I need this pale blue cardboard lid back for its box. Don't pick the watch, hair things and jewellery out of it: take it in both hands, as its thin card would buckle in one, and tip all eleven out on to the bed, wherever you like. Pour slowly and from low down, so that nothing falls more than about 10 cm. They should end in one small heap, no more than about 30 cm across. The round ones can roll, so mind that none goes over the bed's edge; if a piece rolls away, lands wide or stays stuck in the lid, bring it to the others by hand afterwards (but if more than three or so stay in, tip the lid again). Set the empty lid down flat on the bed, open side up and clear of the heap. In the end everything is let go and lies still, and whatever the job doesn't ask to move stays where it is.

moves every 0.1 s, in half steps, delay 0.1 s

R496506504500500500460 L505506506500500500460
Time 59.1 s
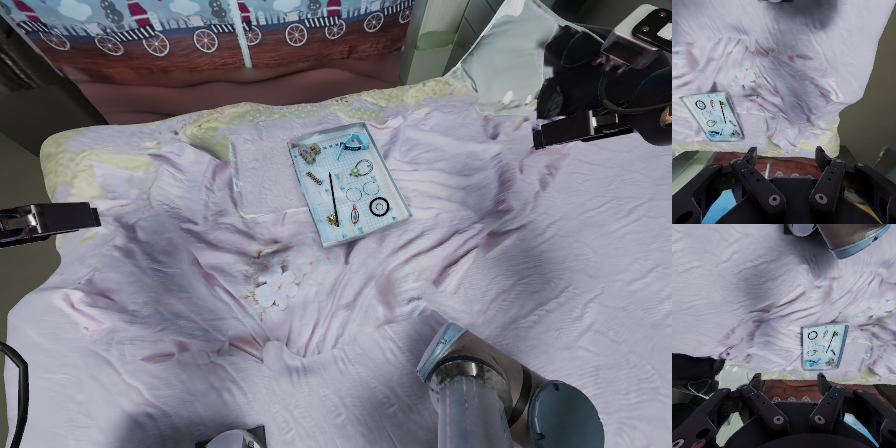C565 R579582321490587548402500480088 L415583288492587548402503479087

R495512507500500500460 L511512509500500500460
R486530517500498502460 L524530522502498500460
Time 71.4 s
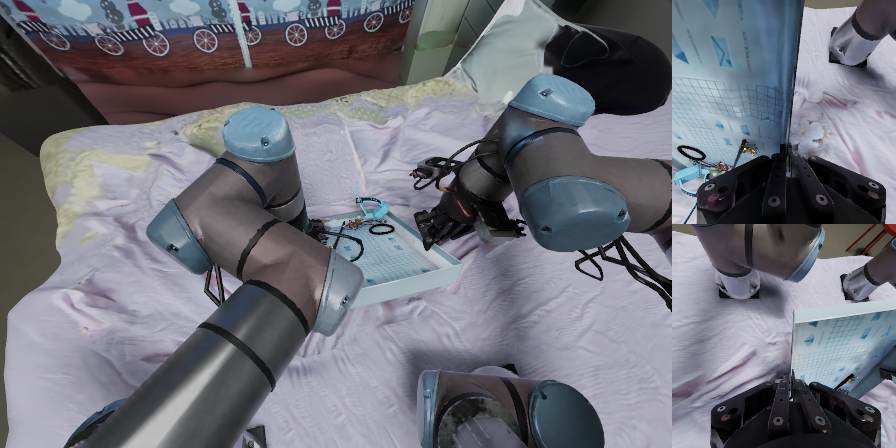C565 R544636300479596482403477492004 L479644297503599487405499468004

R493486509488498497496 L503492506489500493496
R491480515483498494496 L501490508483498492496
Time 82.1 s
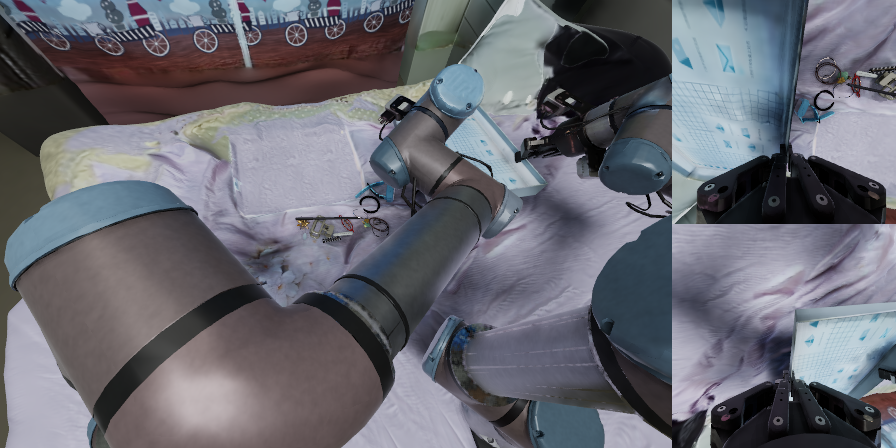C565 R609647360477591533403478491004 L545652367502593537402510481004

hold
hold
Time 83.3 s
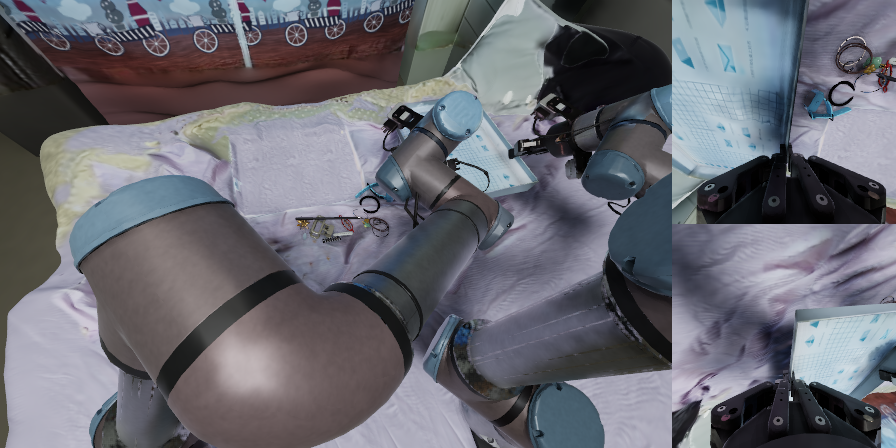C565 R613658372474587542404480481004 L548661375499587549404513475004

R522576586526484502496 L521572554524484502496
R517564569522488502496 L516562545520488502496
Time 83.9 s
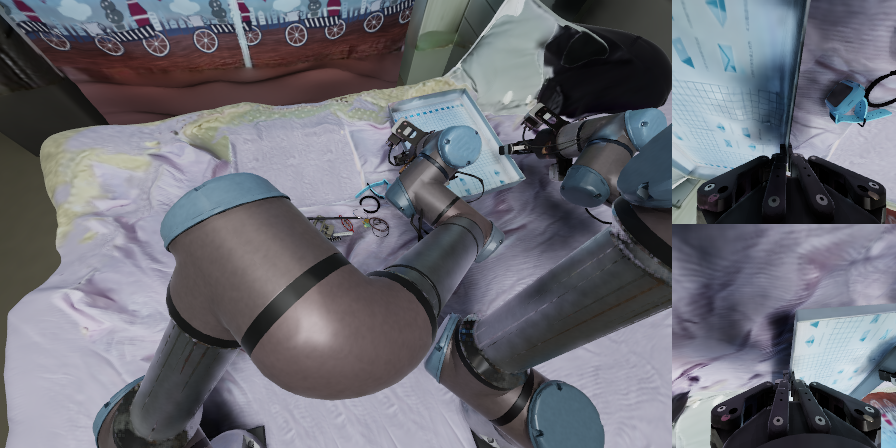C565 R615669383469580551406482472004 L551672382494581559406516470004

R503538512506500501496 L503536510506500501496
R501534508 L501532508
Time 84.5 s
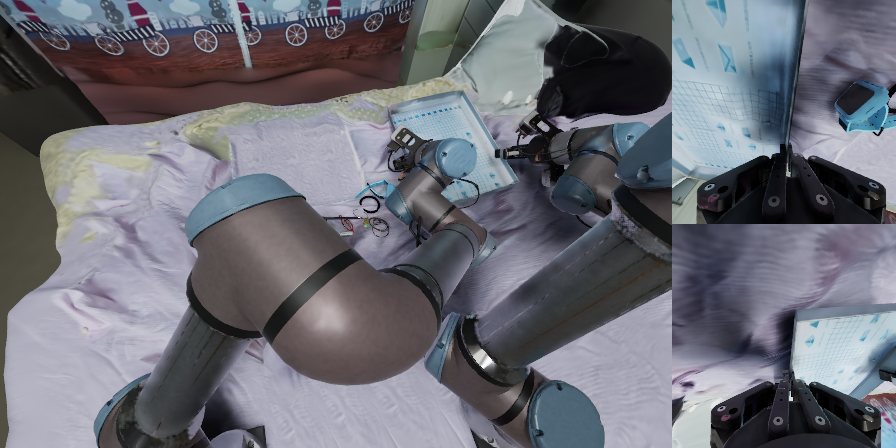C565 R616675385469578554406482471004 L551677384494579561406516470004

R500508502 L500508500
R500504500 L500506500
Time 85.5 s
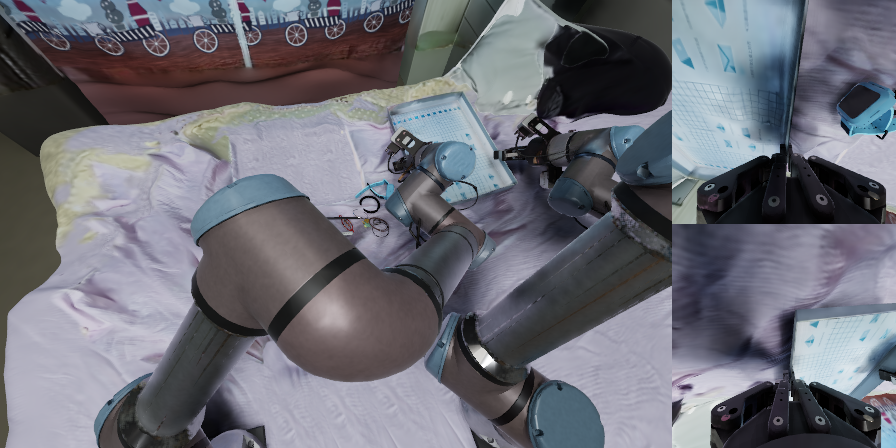C565 R616676385469578554406482471009 L552679384494578562406516470008

R500500500500500500519 L498500500500500500520
L498500500500500500505
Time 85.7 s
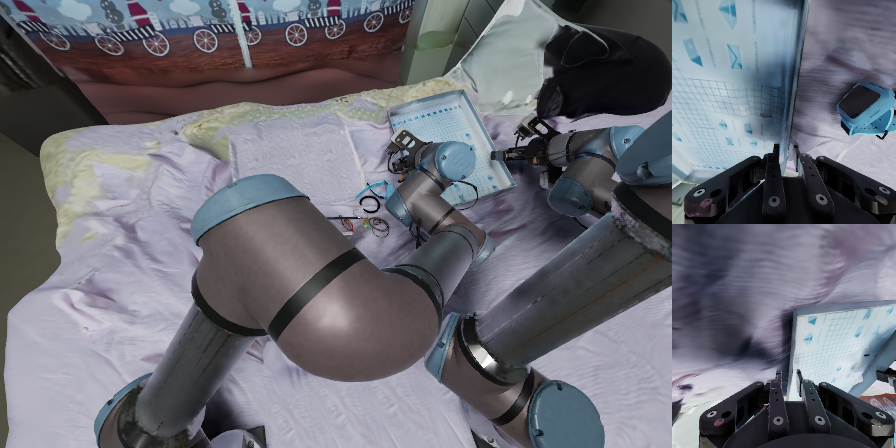C565 R616676385469578554406482471028 L552679384494578562406516470028

hold
hold
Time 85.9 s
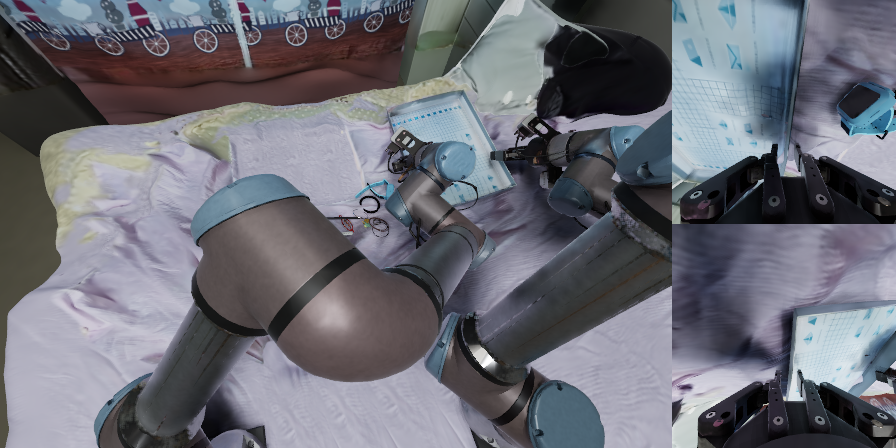C565 R616676385469578554406482471028 L551679384494578562406516470028

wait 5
R502492502 L500490500
R502486502 L500484500
R506468503 L496466498
R509450505 L494454499
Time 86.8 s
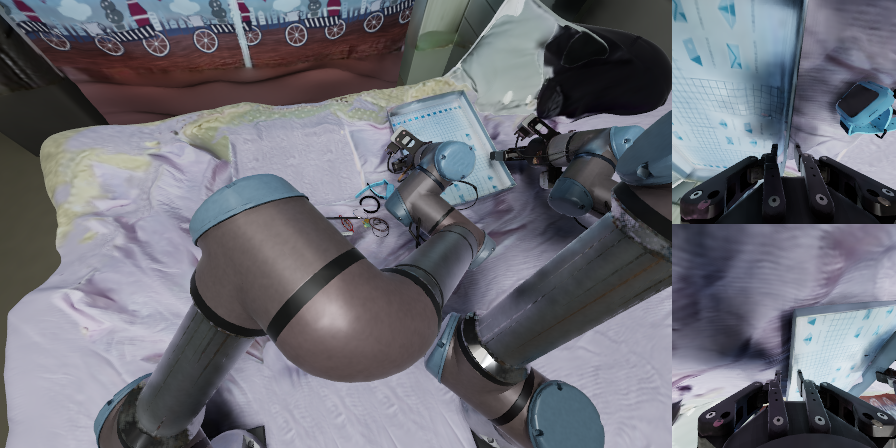C565 R616676385468578554406482471028 L551678384494578562406516471028

R513434505 L492440497
R515424507 L490430497
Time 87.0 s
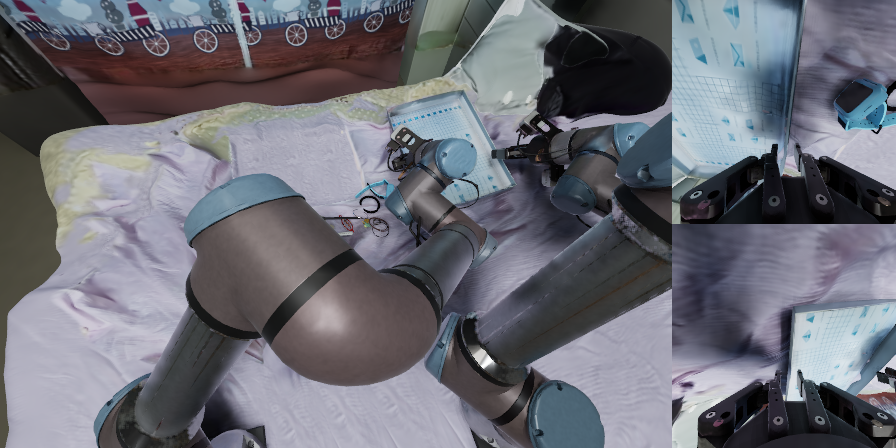C565 R616673385468578554406482471028 L551675384494578562406516471028

R520408496497500494500 L489414485494500501500
R525396488491500491500 L486400475486502503500
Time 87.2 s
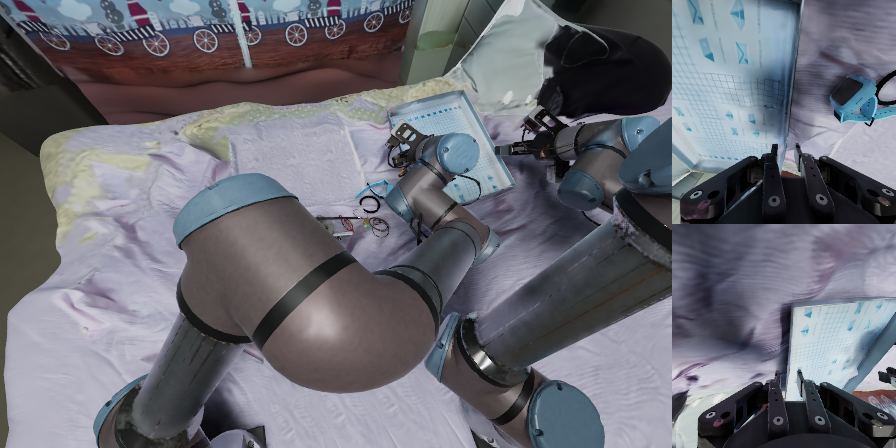C565 R617668385468578554406482471028 L550670384494578562406516470028

R535376467482498480540 L486380455472502505540
R541358448471498471540 L486362437460504506540
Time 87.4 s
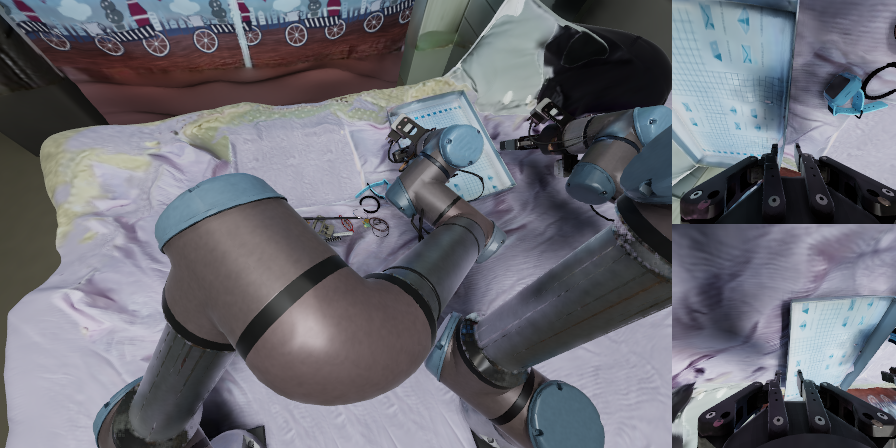C565 R618662385470580552406483471028 L549664382493580559406514470028

R546350433464496463540 L487352423450504507540
R545346423460496460540 L486348413444506507540
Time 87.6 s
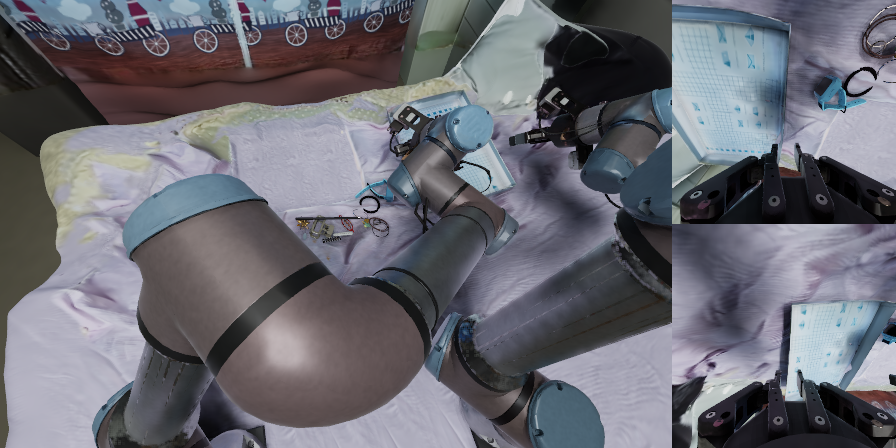C565 R621654381475585546405487472036 L549656378493585552405510470034

R540366430464496463540 L488368419450504507540
R534386439469496467536 L489388429456504506538
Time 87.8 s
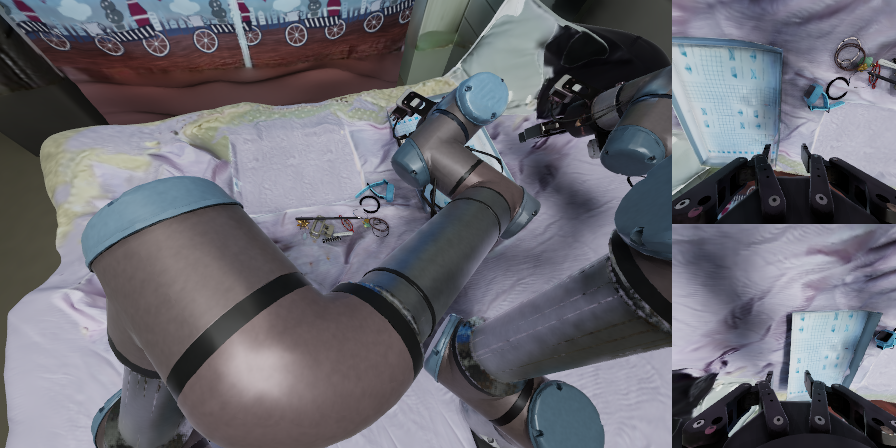C565 R624645377482590539404493472067 L548647373492591542405505470063

R522420456478498476520 L493422450470502503524
R513448473487498485520 L495452468480502502520
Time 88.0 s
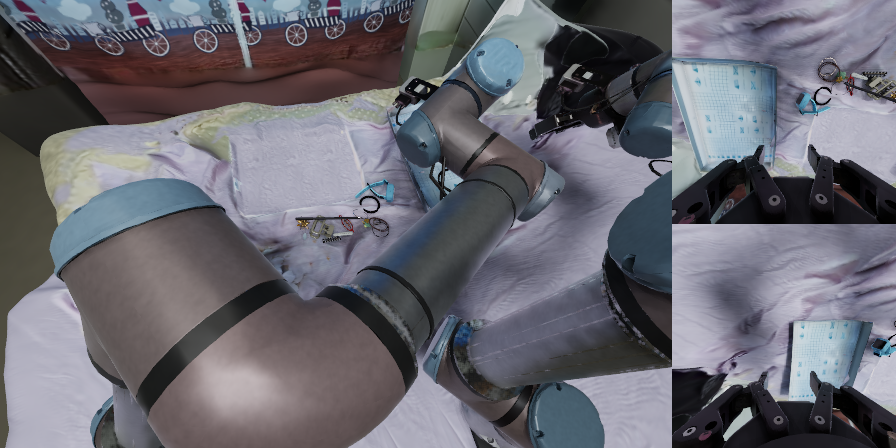C565 R626639373488594533404497471071 L548641369491594534404501471070

R509470485493498491516 L498472482490500501517
R503482494498500496506 L499486492494500501508
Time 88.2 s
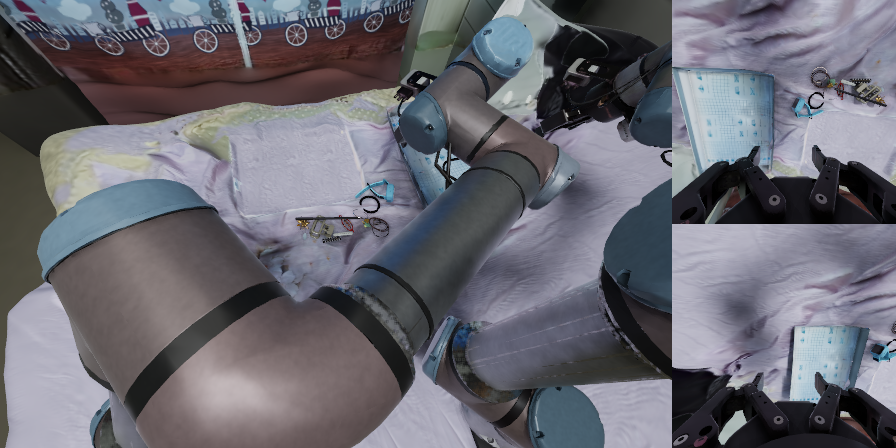C565 R626637372490595530404499471088 L547639367491595530404500471088

R502490498 L500492496
R502492500 L500496498
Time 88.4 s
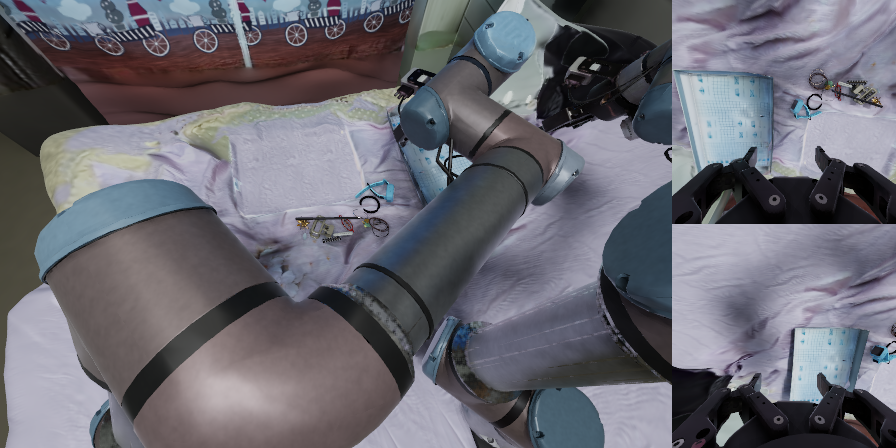C565 R627636371491595530404500471087 L547638367491595529404500471087

R500494500
hold
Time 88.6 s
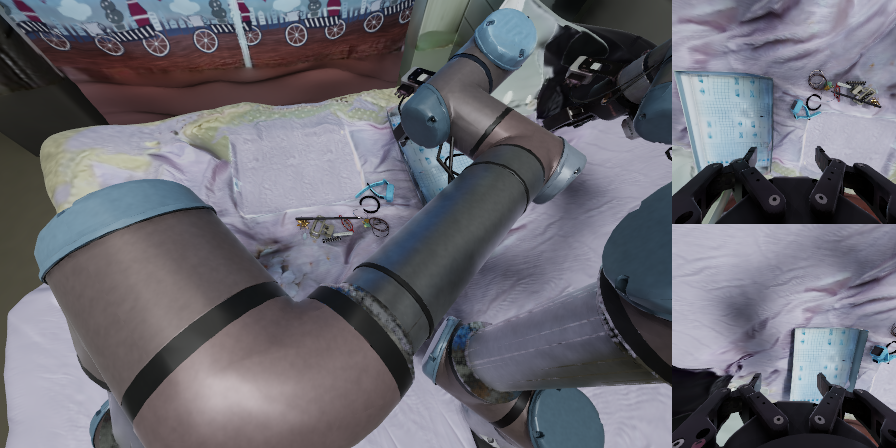C565 R627636371491595530404500471087 L547638367491595529404500471087

hold
hold
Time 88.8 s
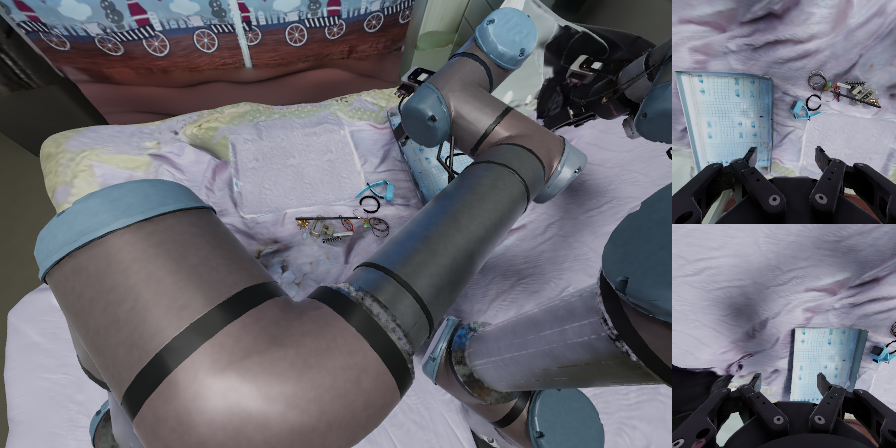C565 R627635371491595530404500471087 L547638367491595529404500471087

hold
hold
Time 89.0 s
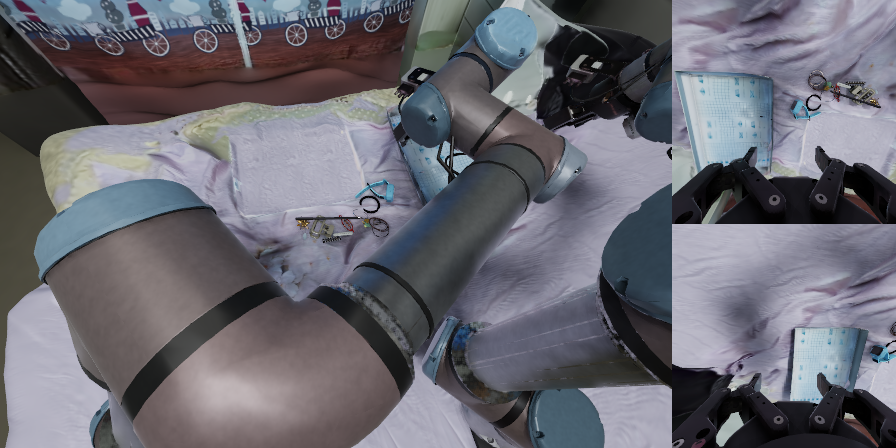C565 R627635371491595530404500471087 L547638367491595529404500471087

hold
hold
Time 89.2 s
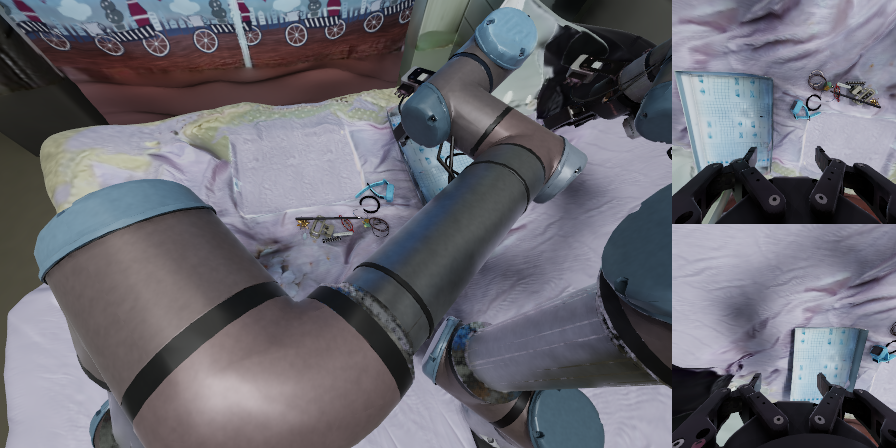C565 R627635371491595530404500471087 L547637367491595529404500471087

hold
hold
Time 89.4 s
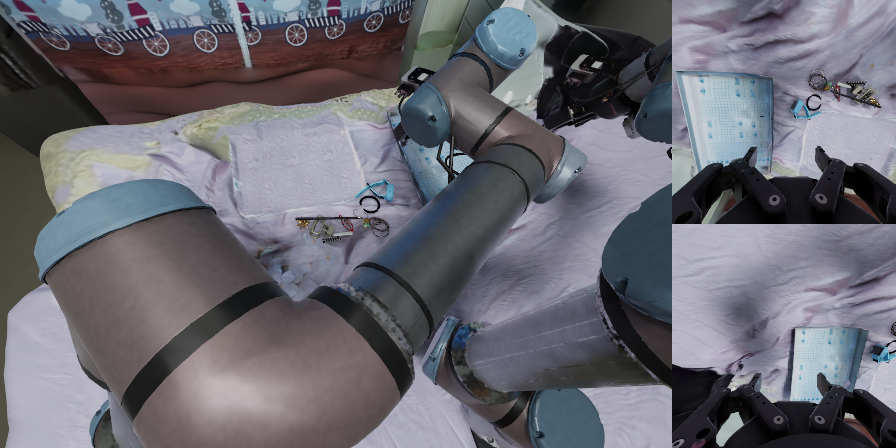C565 R627635371491595530404500471087 L547638367491595529404500471087

hold
hold
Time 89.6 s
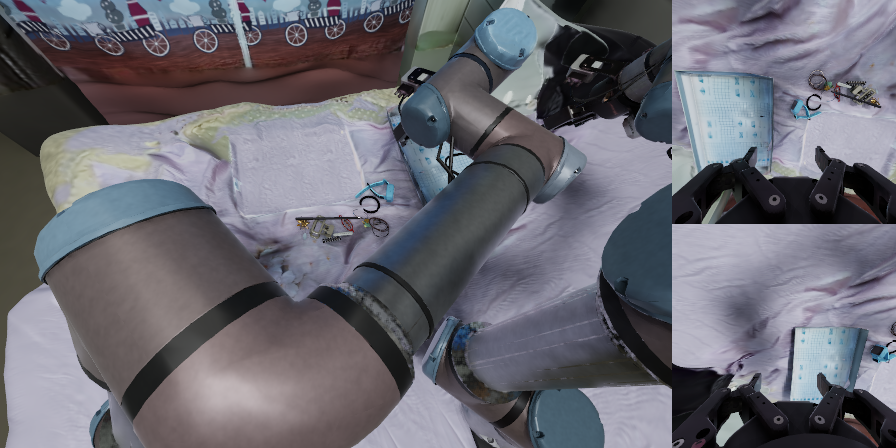C565 R627635371491595530404500471087 L547638367491595529404500471087

hold
hold
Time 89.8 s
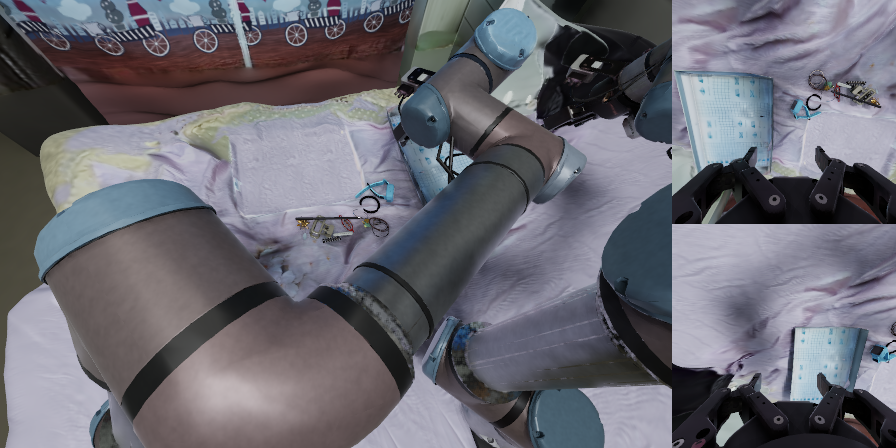C565 R627635371491595530404500471087 L547638367491595529404500471087

hold
hold
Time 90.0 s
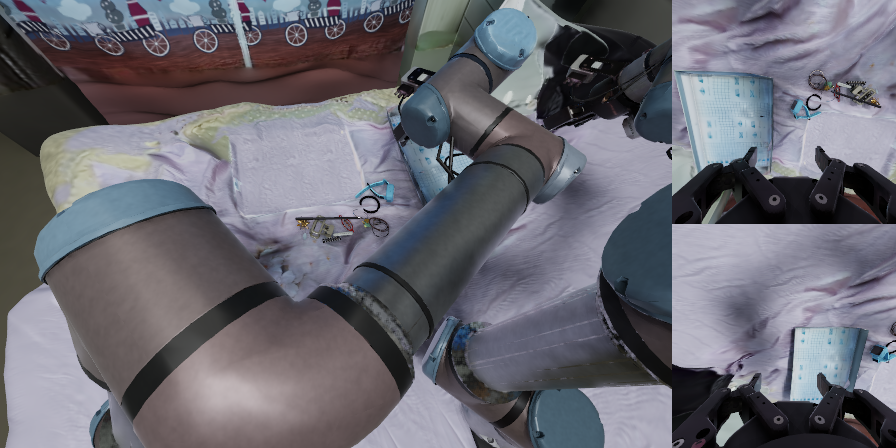C565 R627635371491595530404500471087 L547638367491595529404500471087

done
